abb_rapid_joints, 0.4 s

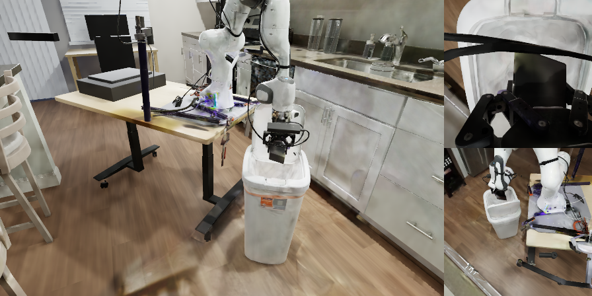R joints -24 37 2 -144 -3 181 -129, 392 -152 -268, 0 0 -100, -93 -36 0, 76. Camera 689 -1147 314, -45 75 -49, 86 52 0
MoveAbsJ [-23.5,37.1,1.8,-143.5,-3.2,181.4,-128.9], vmax, fine, tool0;
g_MoveTo 76.3;

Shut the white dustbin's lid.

g_MoveTo 88.4;
